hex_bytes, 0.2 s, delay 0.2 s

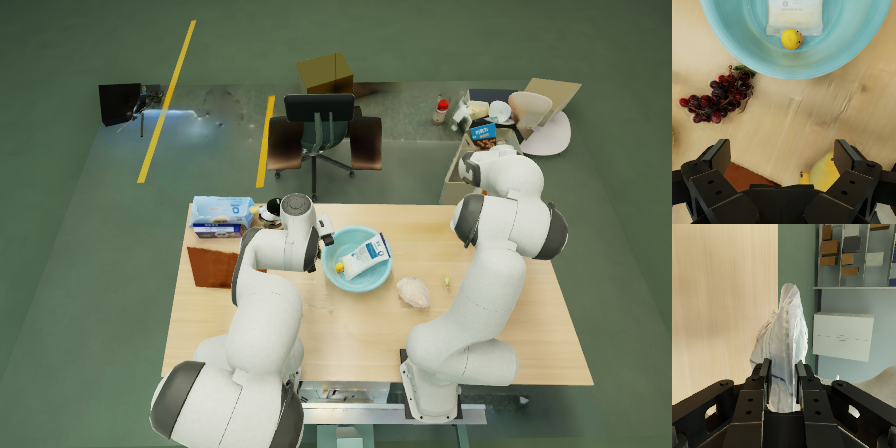R 530 1046 451, -2 42 -91, -1 -91 -42, 18. L -98 1028 425, -1 100 2, 34 3 -94, 85. Camera 1237, 0 89 46, 100 0 0

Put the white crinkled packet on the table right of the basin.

8036CF8877F87FC803FFD9238318938038007F8000
